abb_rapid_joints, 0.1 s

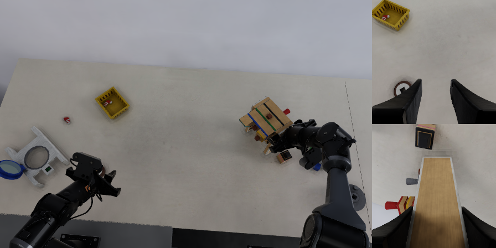R joints -15 100 -72 26 54 113, 389 -329 160, 38 23 -90, -59 81 -4, 63. L joints -18 55 -27 0 27 -1, 235 215 161, 58 -20 -79, -33 -95 0, 39. Camera 71 -36 966, 39 2 -92, 6 -100 0
T_ROB_R: MoveAbsJ [-15.2,100.0,-72.3,26.0,54.4,112.5], vmax, fine, tool0;
T_ROB_R: g_MoveTo 63.3;
T_ROB_L: MoveAbsJ [-17.9,55.4,-26.6,0.4,27.3,-0.6], vmax, fine, tool0;
T_ROB_L: g_MoveTo 38.6;

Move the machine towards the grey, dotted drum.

T_ROB_R: MoveAbsJ [-17.0,100.7,-72.8,31.9,53.2,112.6], vmax, fine, tool0;
T_ROB_R: g_MoveTo 22.3;
T_ROB_L: g_MoveTo 37.7;
